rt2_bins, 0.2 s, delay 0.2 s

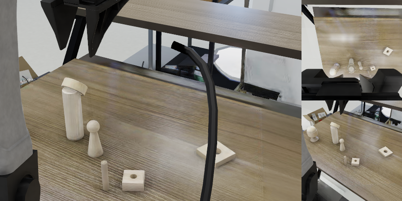R 287 118 158, 7 1 -100, 2 -100 0, 55. Camera -161 -277 402, 74 44 -51, 51 -86 0

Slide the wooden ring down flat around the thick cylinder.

0 128 128 128 127 128 128 65
